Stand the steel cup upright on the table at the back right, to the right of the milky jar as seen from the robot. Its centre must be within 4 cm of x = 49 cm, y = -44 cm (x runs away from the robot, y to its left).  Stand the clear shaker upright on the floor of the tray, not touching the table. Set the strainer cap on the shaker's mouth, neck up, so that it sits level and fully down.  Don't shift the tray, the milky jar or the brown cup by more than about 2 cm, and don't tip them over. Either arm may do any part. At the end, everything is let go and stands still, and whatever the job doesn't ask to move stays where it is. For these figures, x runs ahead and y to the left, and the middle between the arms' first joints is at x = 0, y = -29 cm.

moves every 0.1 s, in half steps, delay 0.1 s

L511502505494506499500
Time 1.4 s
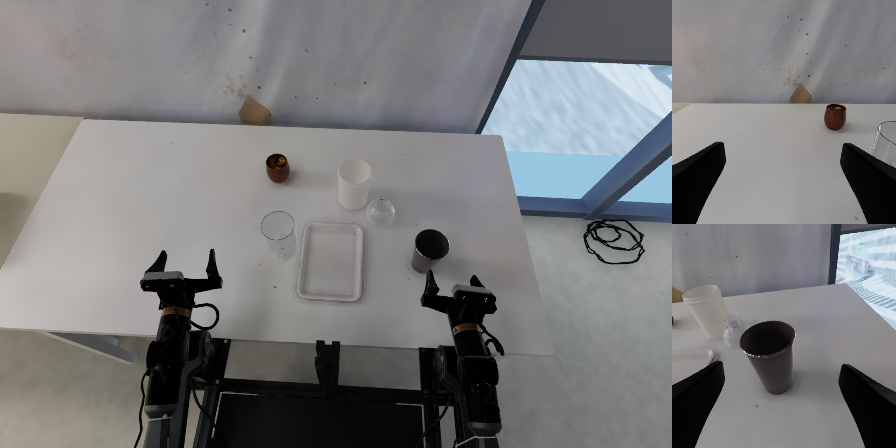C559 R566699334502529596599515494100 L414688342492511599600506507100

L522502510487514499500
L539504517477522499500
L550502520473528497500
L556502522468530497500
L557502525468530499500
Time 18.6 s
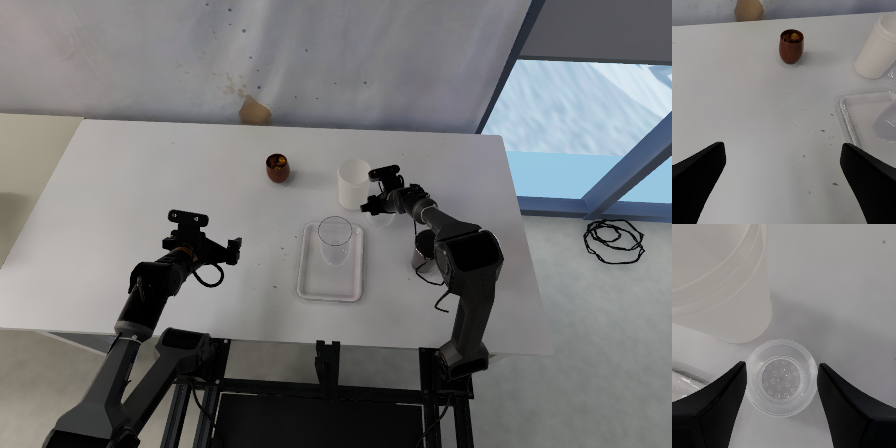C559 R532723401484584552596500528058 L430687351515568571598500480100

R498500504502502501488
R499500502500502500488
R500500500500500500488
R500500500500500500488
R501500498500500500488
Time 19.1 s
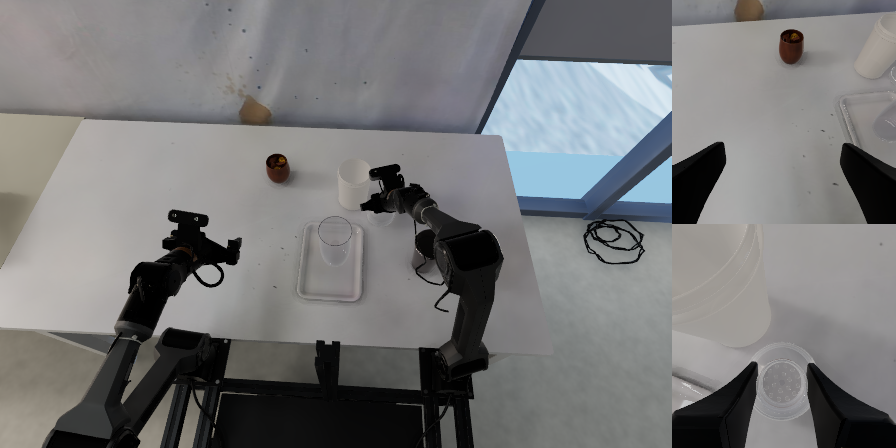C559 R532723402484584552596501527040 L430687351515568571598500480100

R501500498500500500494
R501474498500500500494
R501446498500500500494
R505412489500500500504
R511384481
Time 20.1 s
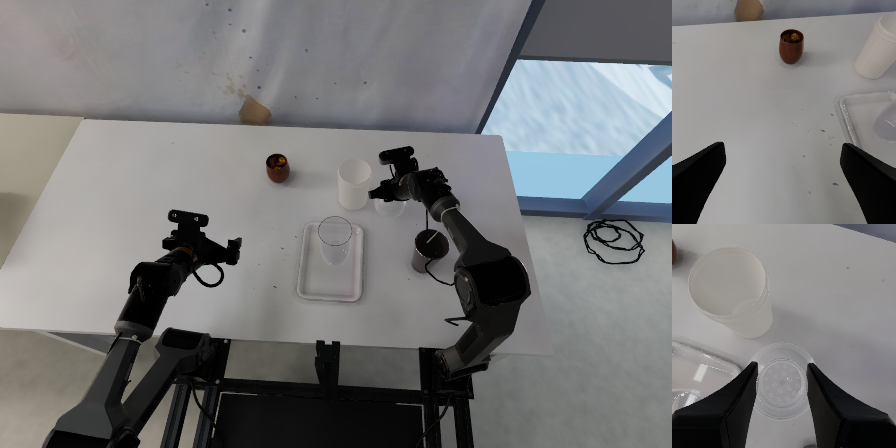C559 R536696393484584553596501527040 L430687351515568571598500480100

R519406406498500499500
R497418401498492499500
R475428396496484498500
R450454409496476498500
R437476423496472498500
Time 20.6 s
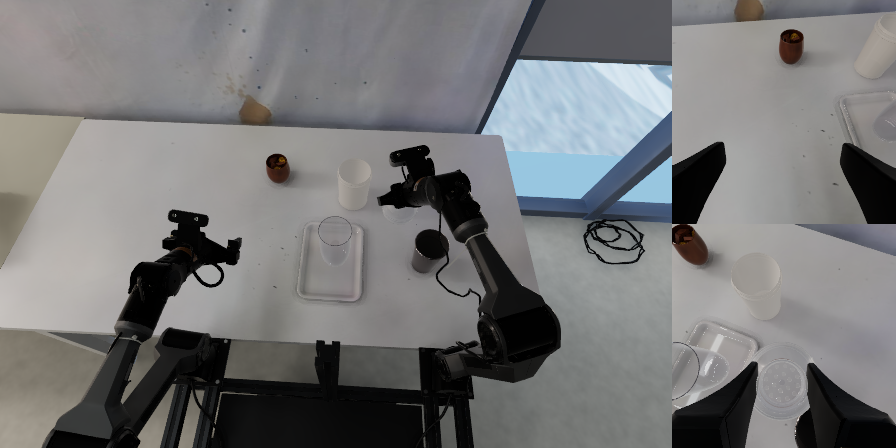C559 R536677375482583553595501531040 L430687351515568571598500480100

R433488438498472499500
R433502449498474499500
R437512460498476499500
R446516468498480499500
R456514476500484500500
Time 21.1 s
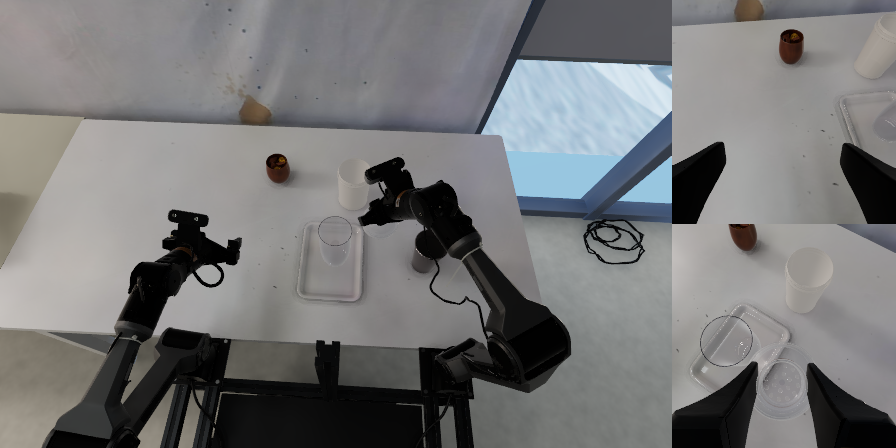C559 R523675364473584548588501547040 L430687351515568571598500480100

R468510484500488500500
R472510488500490500500
R476512490500492500500
R478514490498492499500
R479514493498494499500
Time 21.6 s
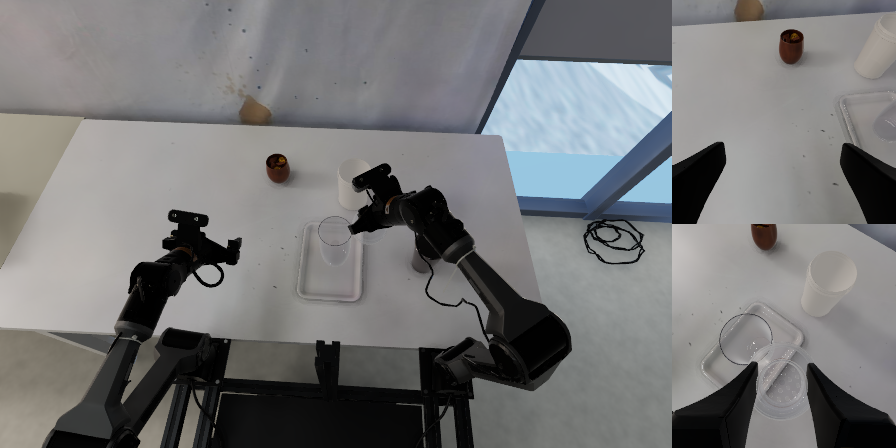C559 R517676362469583547584501554040 L430687351515568571598500480100

R481514494498494499500
R481514494498494499500
R482514492498494499500
R487512494
R493510495
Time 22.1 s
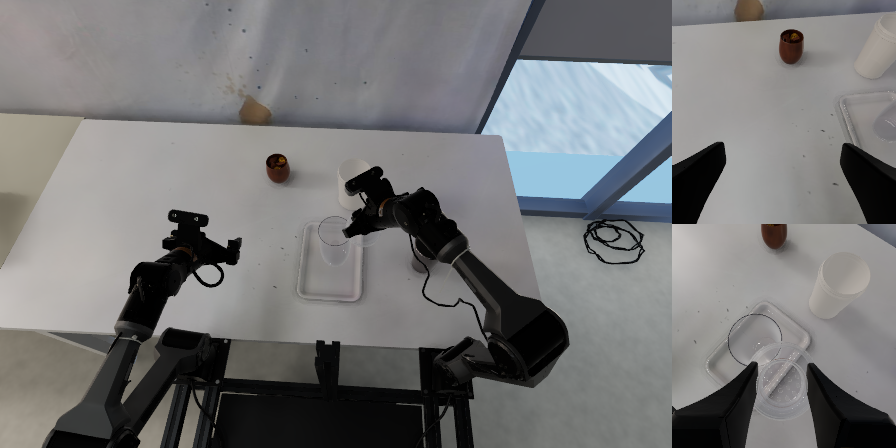C559 R513677361468583545582501557040 L430687351515568571598500480100

R495508496
R497508497
R497506497
R497506497
R497506497
R496504498
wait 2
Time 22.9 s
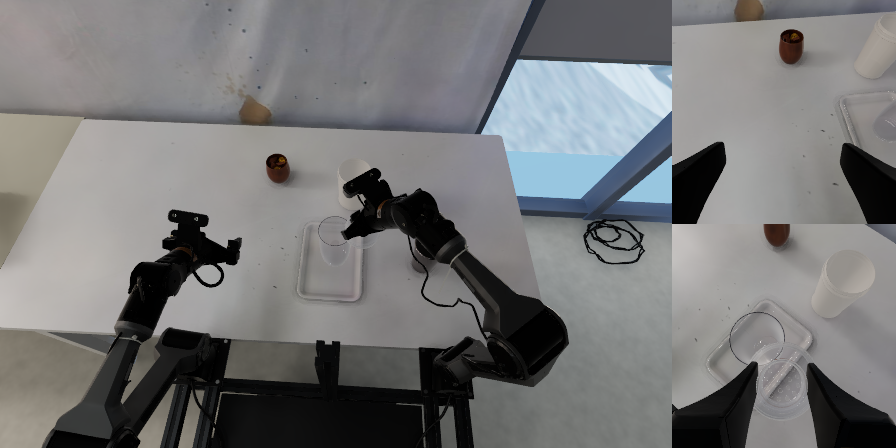C559 R513678360468584544582501558040 L430687351515568571598500480100

hold
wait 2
R480502507502496501500
R459506515502492501500
R440506522502490501500
R432502525502488501500
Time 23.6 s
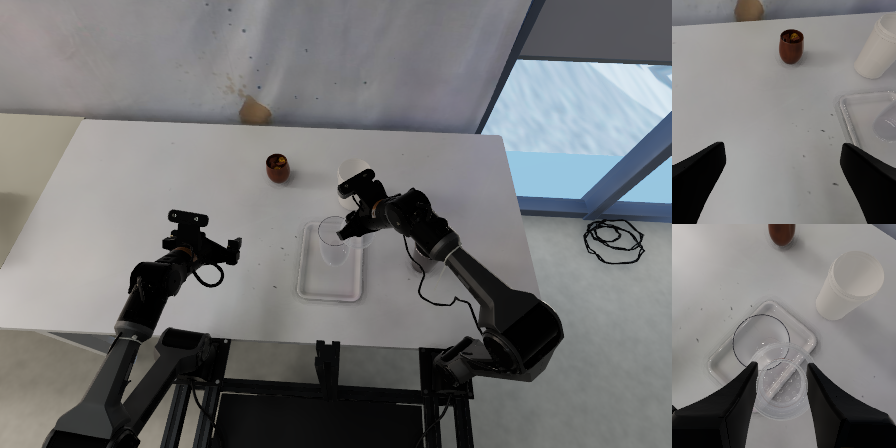C559 R509680362467584543580501560040 L430687351515568571598500480100

R435502524502490501500
R446504520502492501500
R465502515
R480504511
R491508507
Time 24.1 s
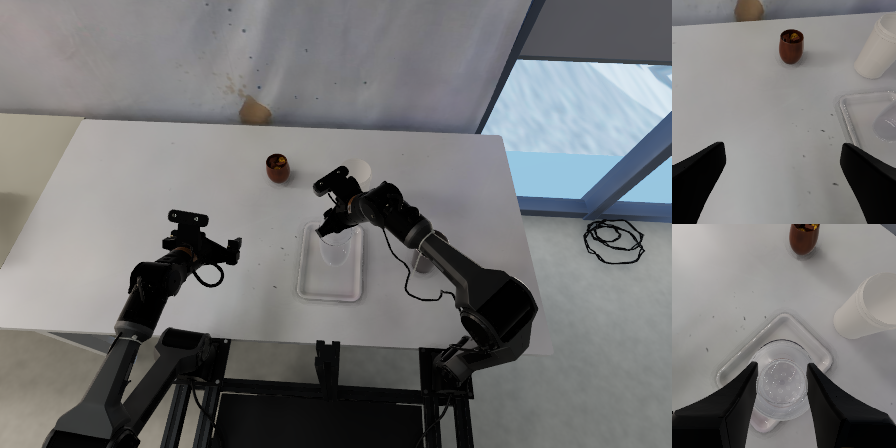C559 R497683365464584540576501565040 L430687351515568571598500480100

R493512506
R498516504
R501514503
R504514502
R504516502
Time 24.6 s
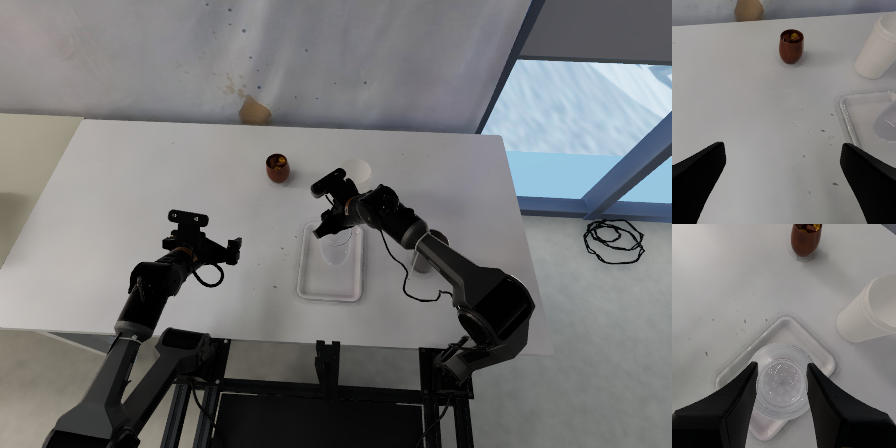C559 R496685366463584541576502565040 L430687351515568571598500480100

R504514502
R502516501499500497500
R502516501
R504516500498498495500
R504514500
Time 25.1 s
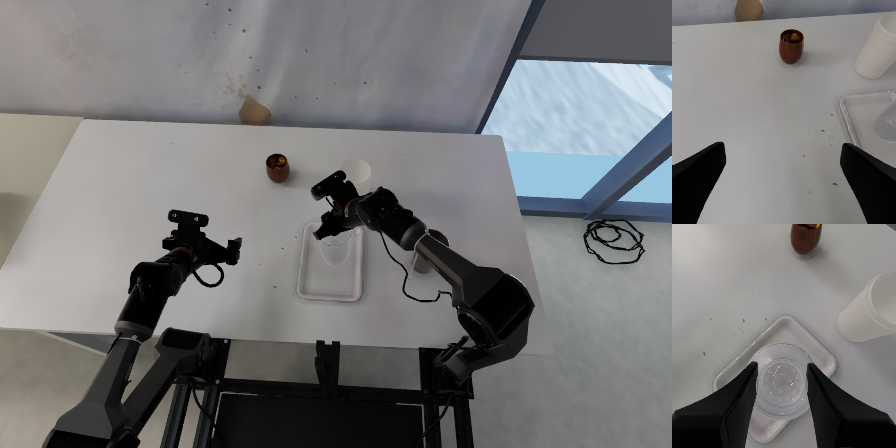C559 R496687366463584541576502565040 L430687351515568571598500480100

R504514500
R504514500
R504514500
R504514500
R505514498
R505512498
R503512497
R503510497
R503510497
R503510497
R503508497
R503508497
R503508497
R503506499
R501506498
R501506498
R501504498
R501504498
R501504498
hold
R501504498
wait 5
R501504498500502500526
R501502498500502500526
R499494502501502503515
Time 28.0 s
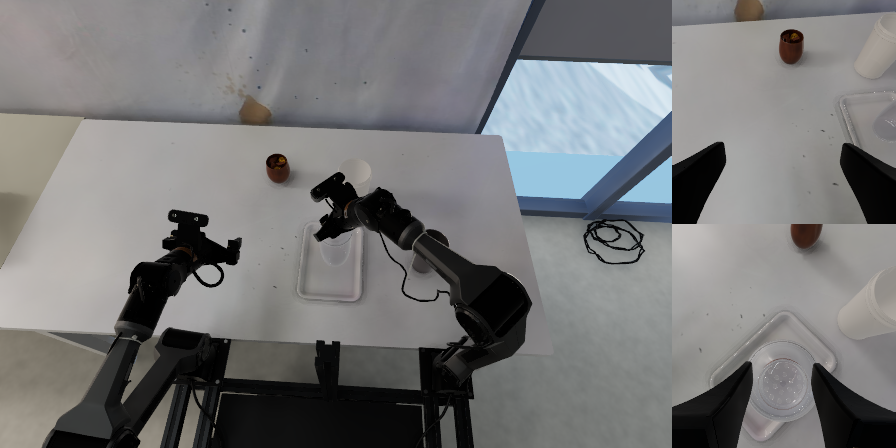C559 R497691365466586539576500566057 L430687351515568571598500480100

R494476504506500507500
R506450492507500509500
R516426479509502510500
R536400463512502512500
R549384456514504513500
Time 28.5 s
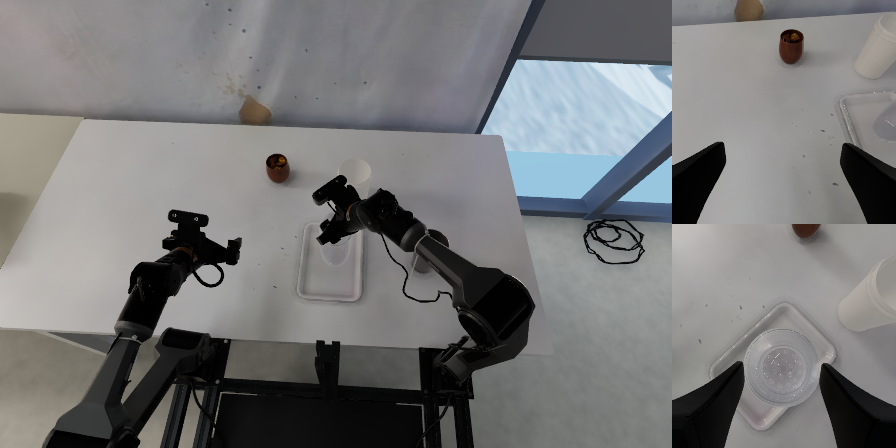C559 R499688363467586538575500566065 L430687351515568571598500480100

R563420464512508512507
R575460473509514510507
R580492482508518508500
R552492490508512508500
R547492496509514508507
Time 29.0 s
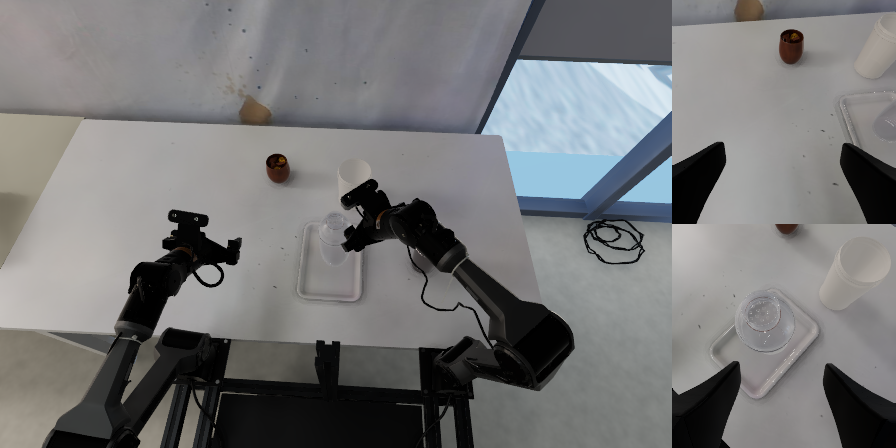C559 R514682355469585542580500560071 L430687351515568571598500480100

R555496500511516509507
R566504498509520508500
R549496502509516508500
R549496502512516507507
R556500500512518507507
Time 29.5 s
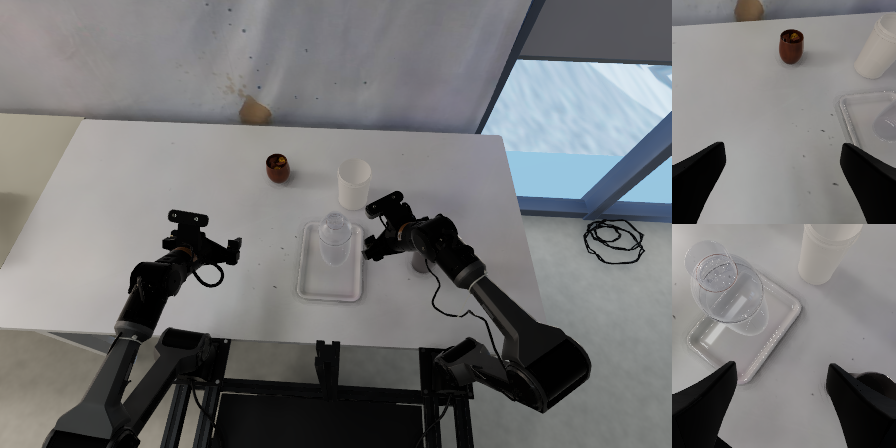C559 R526687352474586544586500551079 L430687351515568571598500480100

R566506498512522507500
R549498502512518507500
R549500502512520507507
R556502502512524507507
R567508501513528506500
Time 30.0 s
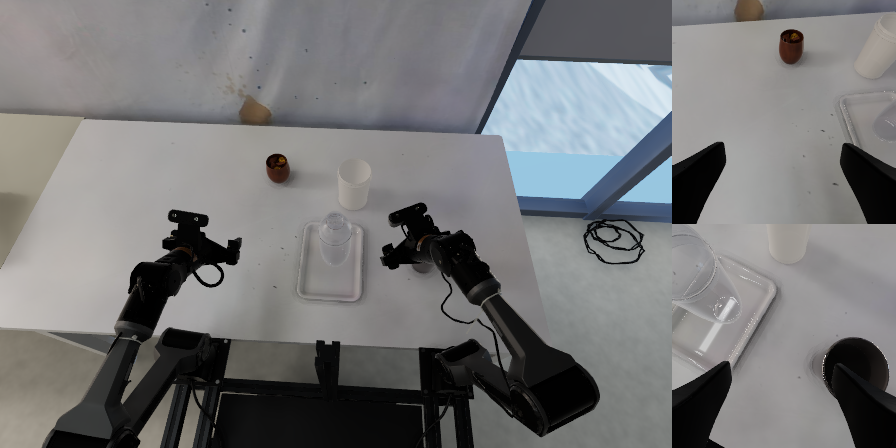C559 R539694349481586547593500538089 L430687351515568571598500480100

R549500504513520506500
R546498505513520506505
R547496507513520506505
R545496506514522504500
R538494508514518504500
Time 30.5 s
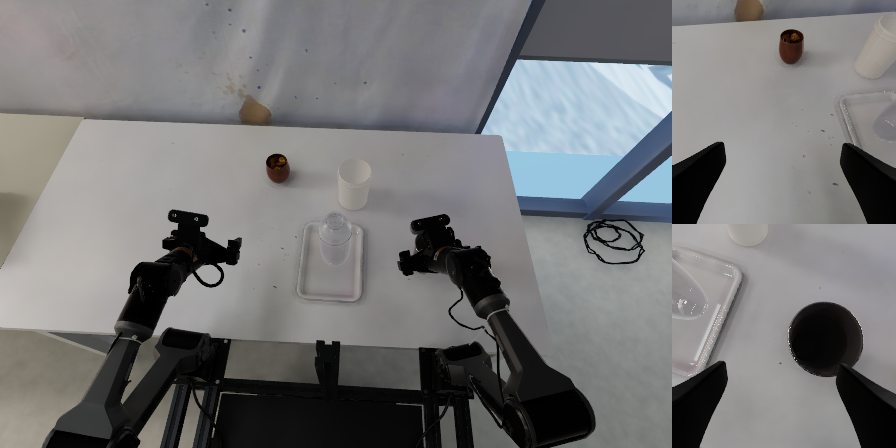C559 R551700347488587549597500523095 L430687351515568571598500480100

R528490510514514504500
R526486511514514504500
R520484513514512502500
R516482513514510502500
R516482513514510504500
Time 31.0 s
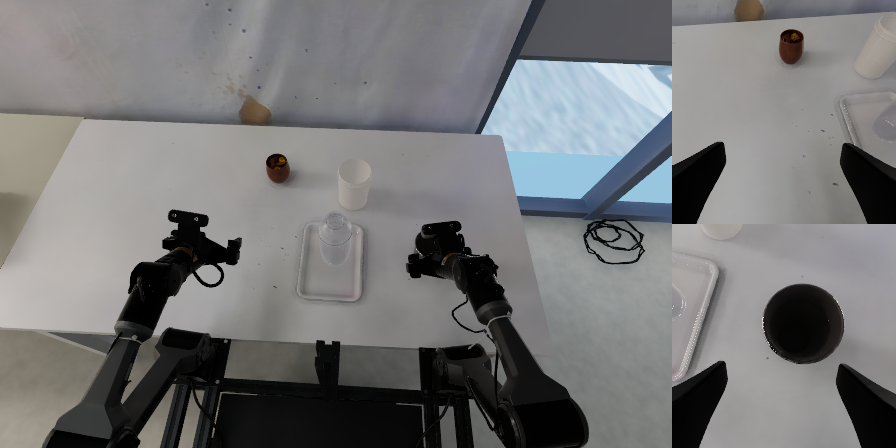C559 R557703345493587550599500514095 L430687351515568571598500480100

R518482514514510502500
R518482514514508502500
R514480513514508502500
R509478515514506502500
R504476515514502502500
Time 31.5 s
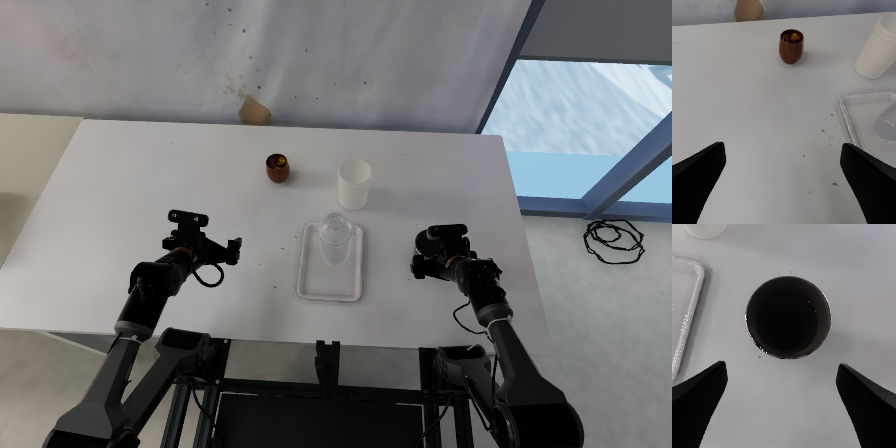C559 R560705345495586550600500508095 L430687351515568571598500480100

R502474516514502502500
R502474516514502502500
R499474517514502502500
R499474517514502502500
R501478513510502502500
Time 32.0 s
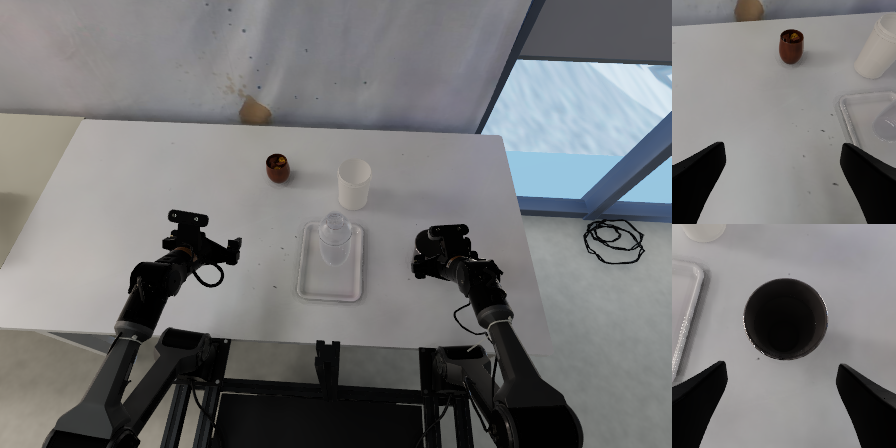C559 R561704345496585552600500508095 L430687351515568571598500480100

R500484509506500501500
R499488506
R498492506
R498496504
hold
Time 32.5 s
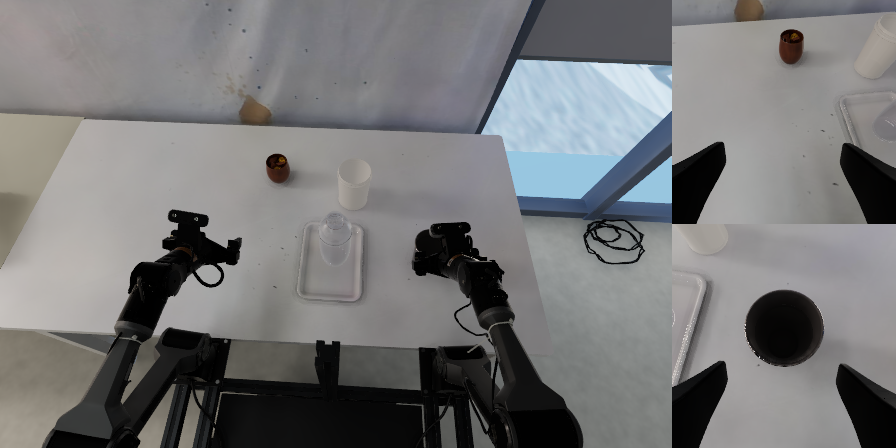C559 R561702347496583555600500507095 L430687351515568571598500480100

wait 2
R498522519
R498544536
R498558545
R499564539
R498558530497500501500
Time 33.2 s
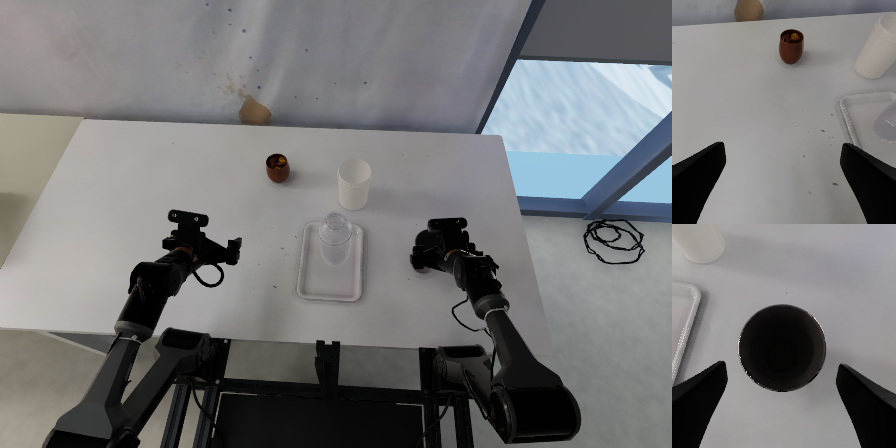C559 R561707353496582557600500507095 L430687351515568571598500480100

R499548523
R499536513
R499532508
R498530506
R498530504
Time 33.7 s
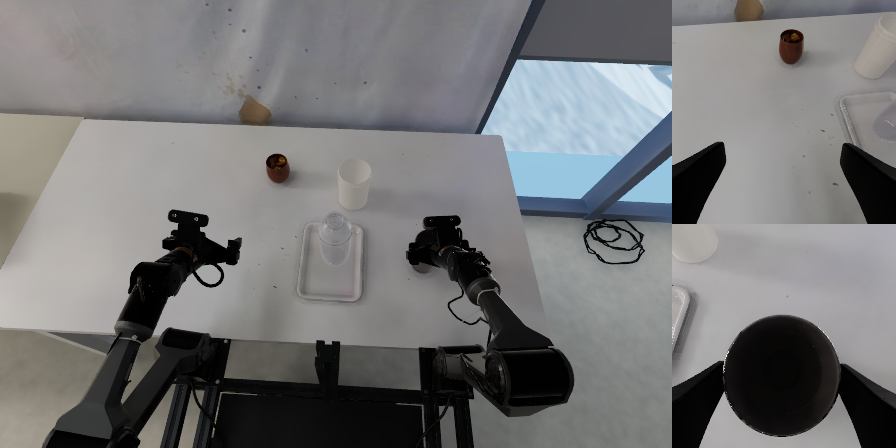C559 R560713359495582557600501507095 L430687351515568571598500480100

R498528504
R499528502
R499528502
R500526500
R500522496
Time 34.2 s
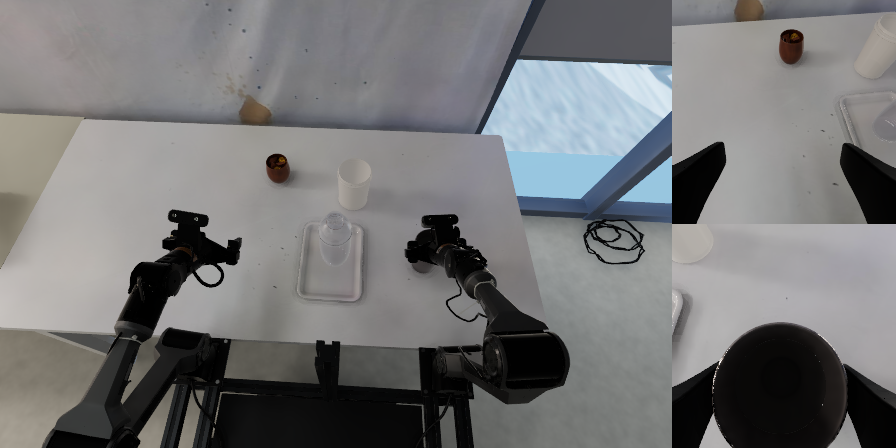C559 R560716361496582557600501506095 L430687351515568571598500480100

R499518493
R500516491494500499494
R500516489494500499494
R500516489494500499488
R500516491494500499488
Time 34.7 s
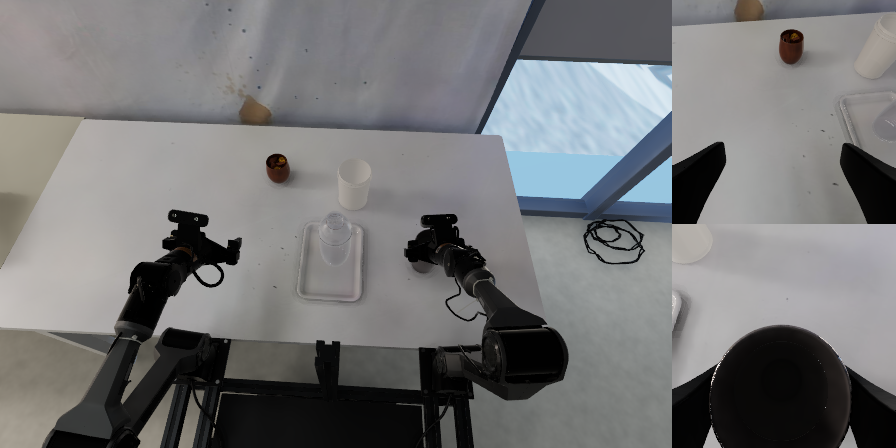C559 R560717362495582557600501506088 L430687351515568571598500480100

R501514492496500498488
R501512492496500498488
R501512492496500500494
R501512492496500500494
R500512491496500500494
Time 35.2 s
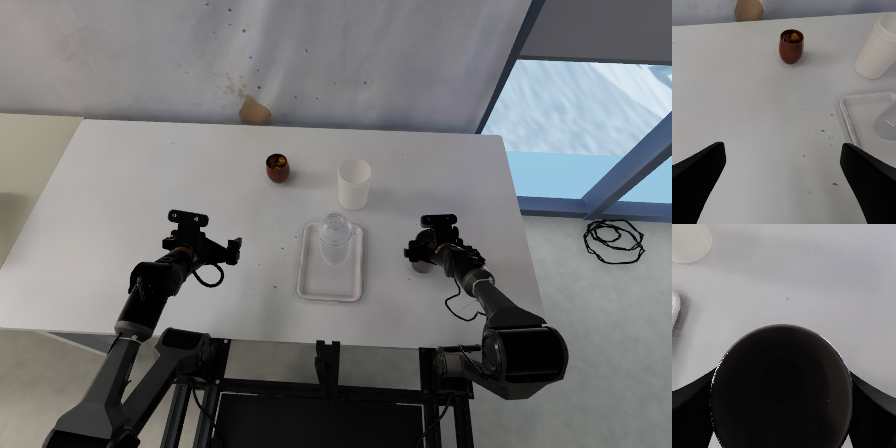C559 R560717362496582557600501506084 L430687351515568571598500480100

R500512491496500500504
R501510492
R501510492
R500510491
R501510492
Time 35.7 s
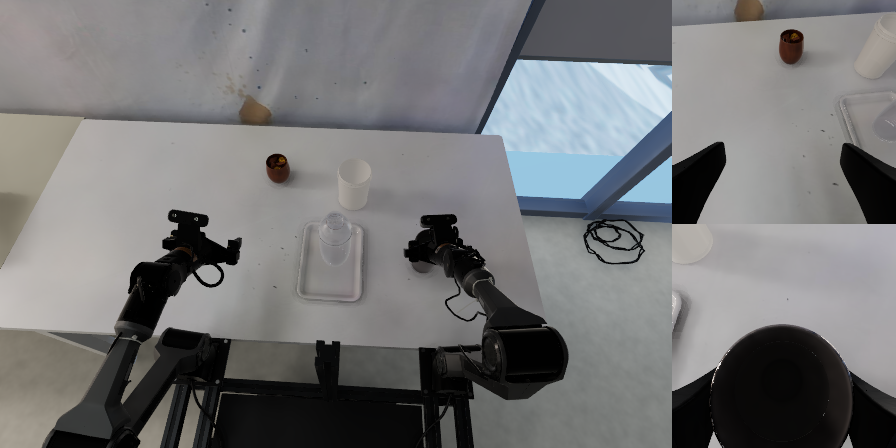C559 R560717362496582557600501506084 L430687351515568571598500480100

R501510494
R501510494
R501510494
R501508494
R501508494
R501508494
R501480494
R500454496
R487434525496492500500
R476414561503484499500
R467416597513478501500
R461422616521478502500
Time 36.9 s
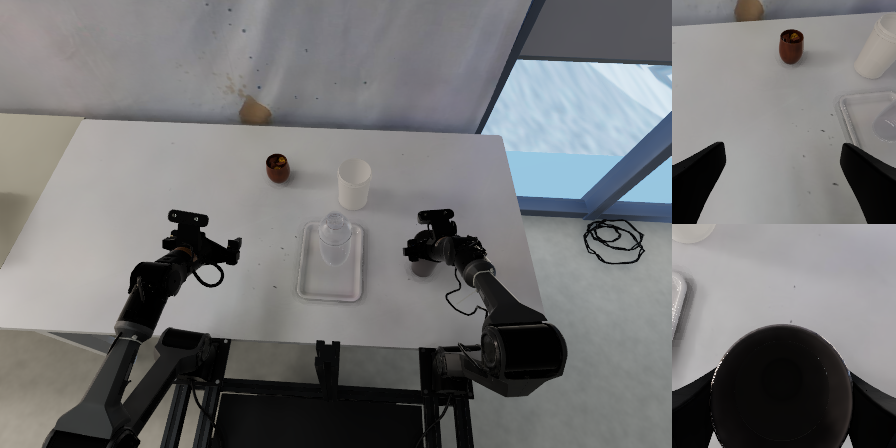C559 R558715362493588547599501512084 L430687351515568571598500480100

R462436614521480502500
R461446610518480503500
R462448608518480503500
R461446610518480503500
R461444611521482502500
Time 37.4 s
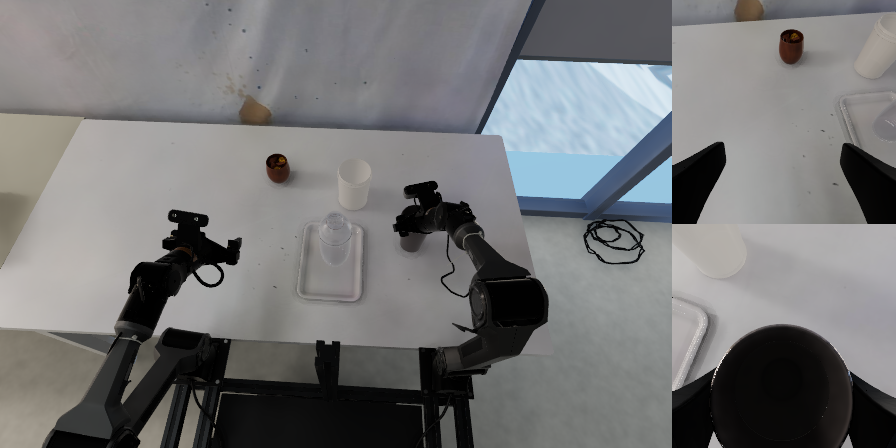C559 R551714380485588545596503527084 L430687351515568571598500480100

R461442611521482502500
R461440610520484504500
R462446608518484503500
R462452603518484503500
R467452592520486504500
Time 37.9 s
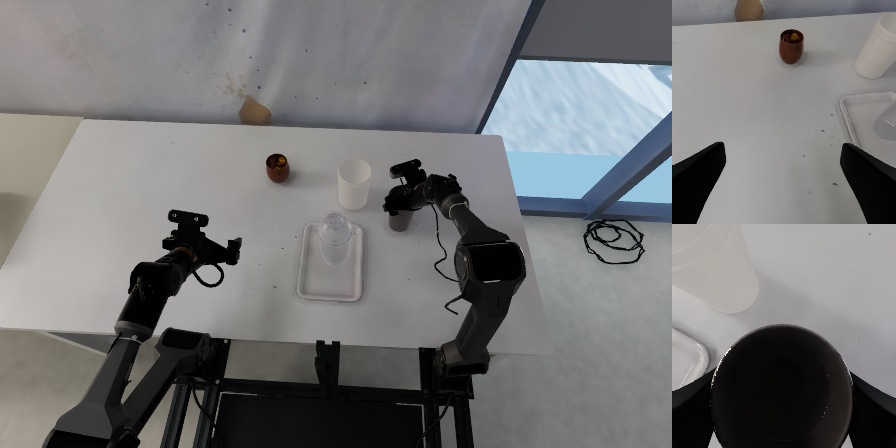C559 R544716397478588542592504540084 L430687351515568571598500480100

R474462576520490504500
R479468563520494504500
R482476551516496503500
R485480544514496502500
R490486533512498503500
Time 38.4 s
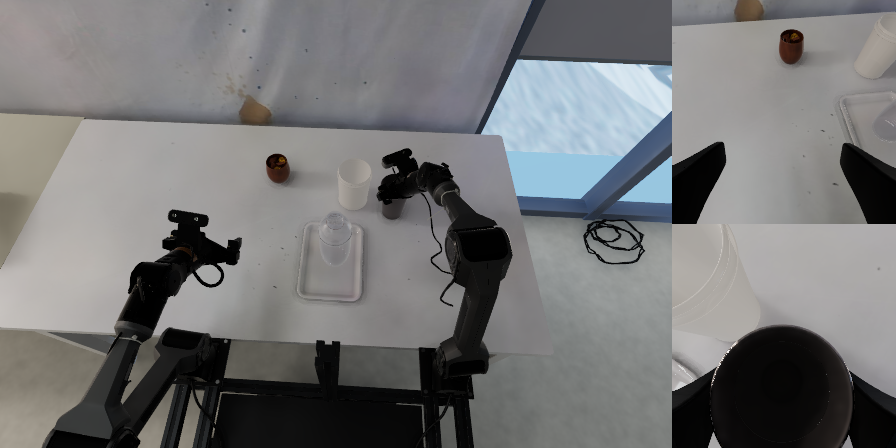C559 R540717407474586544589503546084 L430687351515568571598500480100

R494494524510498502500
R497498518508500501500
R498502514506500501500
R500508511
R499514508
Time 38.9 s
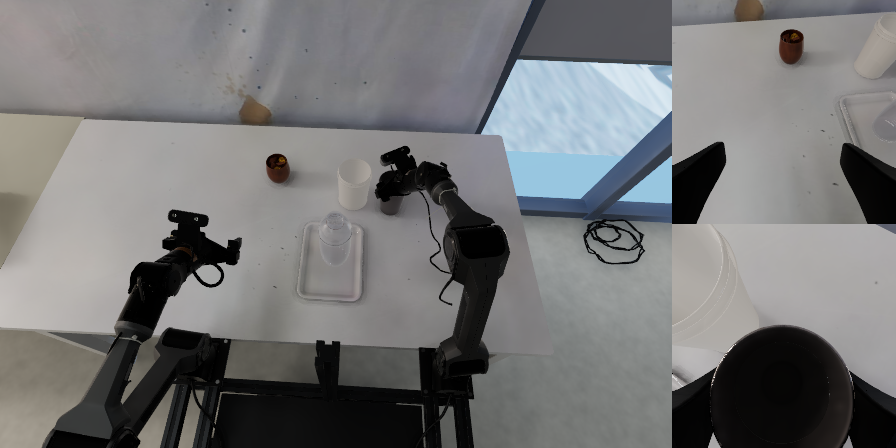C559 R538717410473584547588502547084 L430687351515568571598500480100

R499514506
R501514503
R500512500
R501512498
R501514498
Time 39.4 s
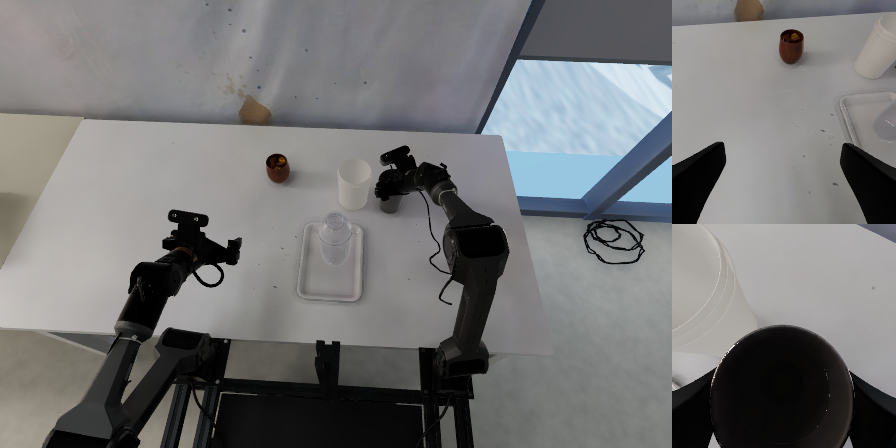C559 R538717411473583549588501547084 L430687351515568571598500480100

R501514498
R501512498
R501512498
R501512498
R501512498
R501512498
R502512496
R501512498
R501512498
R502512496497500501515
R502512496497500501516
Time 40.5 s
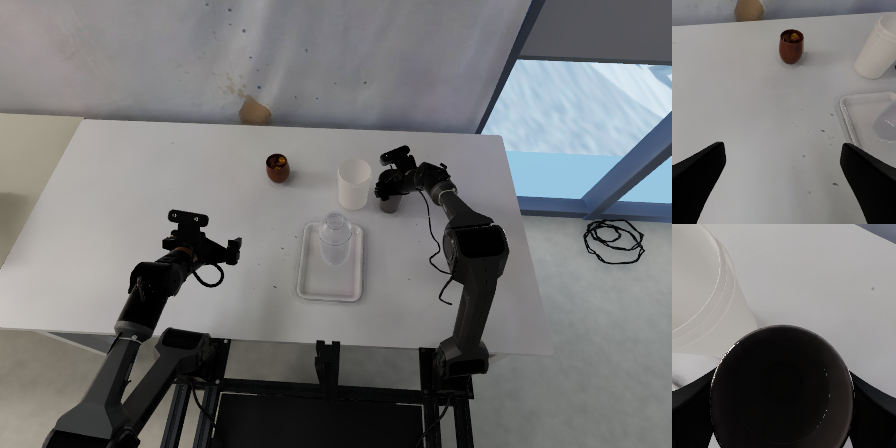C559 R538718411473583549588501547087 L430687351515568571598500480100

R501504498498500499509
R499480506
R506462496
R512446483
R521420467
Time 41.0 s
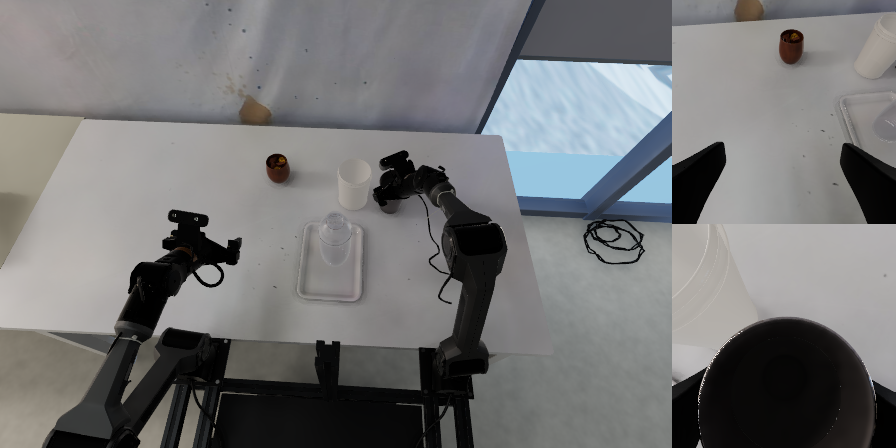C559 R538721409473585546588503547098 L430687351515568571598500480100

R528396460506500501500
R532386455508502501500
R534386452506502501500
R531398454
R529408458
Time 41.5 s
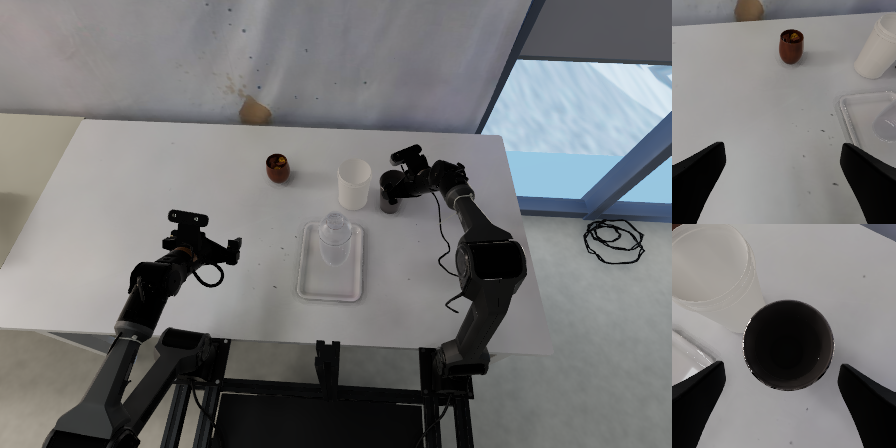C559 R543704400472584546588503547098 L430687351515568571598500480100

R520434474
R512456488506502501500
R507470499507502499500
R506474501507502499500
R506474502507502499500
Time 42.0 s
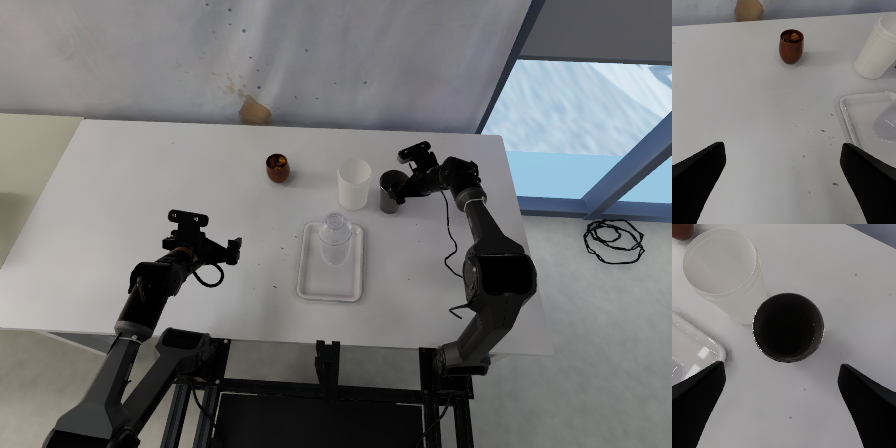C559 R546698396472585545588504547098 L430687351515568571598500480100

R506474502507500499500
R506478502506500501500
R503484503
R503490503
R499494502
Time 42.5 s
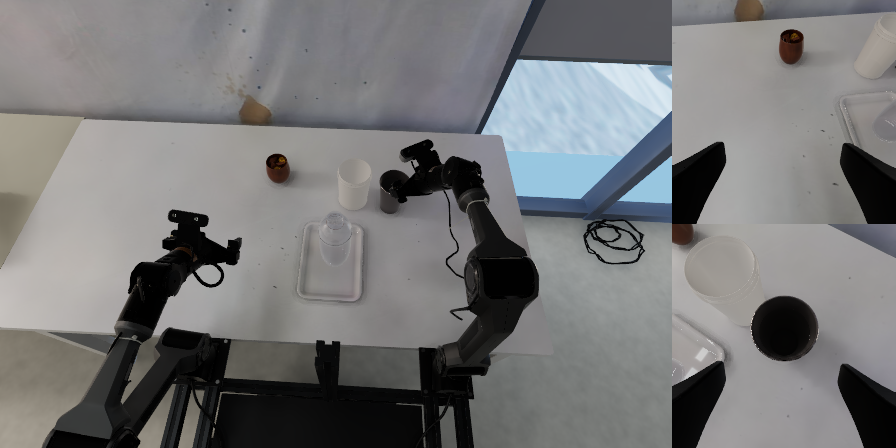C559 R546695396473584547588502547098 L430687351515568571598500480100

R498494504
R499494502
R497496501
hold
hold
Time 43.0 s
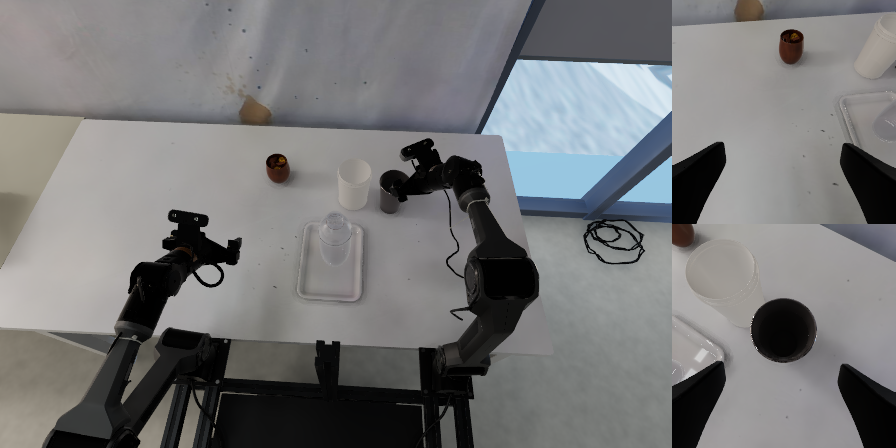C559 R547695396473583548588502547098 L430687351515568571598500480100

hold
hold
hold
hold
hold
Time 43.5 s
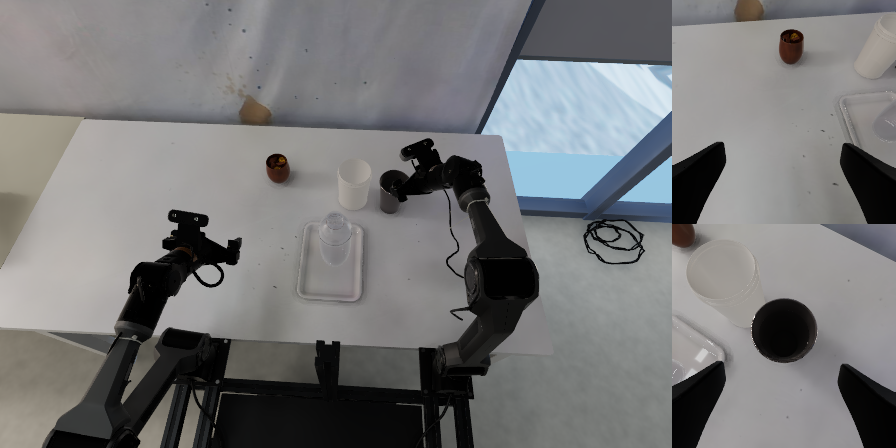C559 R546695396472583548588502547098 L430687351515568571598500480100

hold
hold
hold
hold
hold
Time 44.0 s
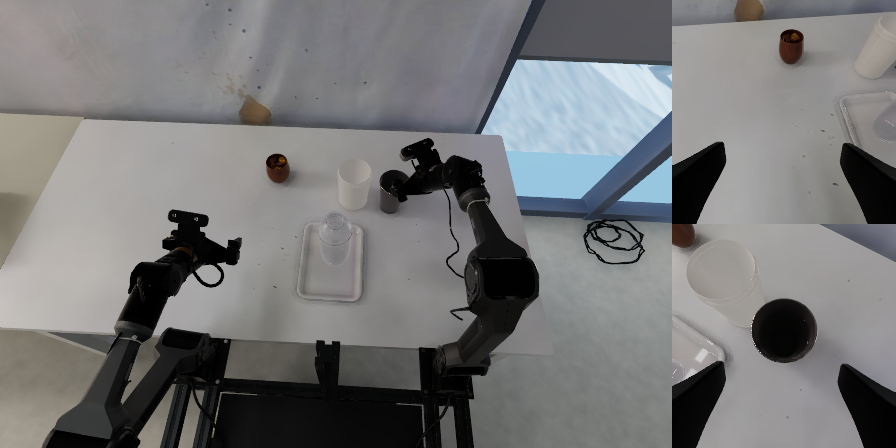C559 R546694396472583548588502547098 L430687351515568571598500480100

done
